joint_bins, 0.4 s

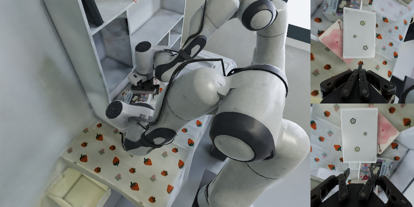R joints 20 20 9 -116 -8 136 -78, 519 -16 130, 2 -2 -100, 92 39 1, 70. L joints -13 1 7 -146 -25 140 81, 423 215 116, -10 -27 -96, -90 -37 21, 0. Camera 153 578 989, 28 -53 -80, -89 -46 0

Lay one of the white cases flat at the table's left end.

129 139 128 126 123 141 133 203 124 147 125 131 112 143 138 0
